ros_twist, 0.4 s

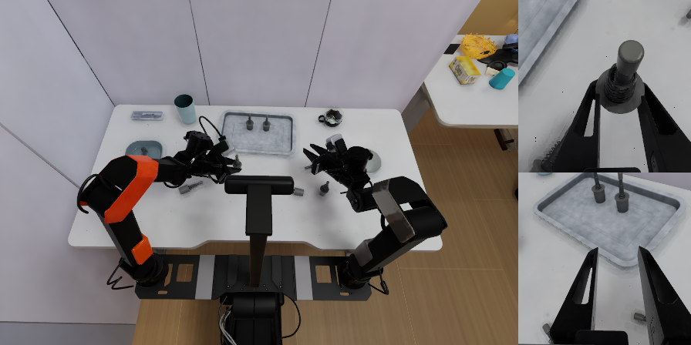R 341 -178 145, 76 60 -24, 58 -80 -13, 30. L 305 54 88, 34 -72 -61, -90 -43 0, 25. Camera -163 -8 873, 49 -1 -87, 1 -100 2

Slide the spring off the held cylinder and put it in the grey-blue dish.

right_twist: {linear: {x: -0.011, y: 0.083, z: 0.020}, angular: {x: 0.08, y: -0.17, z: 0.33}}
right_gripper: {position: 0.031}
left_twist: {linear: {x: 0.041, y: -0.045, z: 0.030}, angular: {x: -0.01, y: -0.02, z: 0.00}}
left_gripper: {position: 0.014}
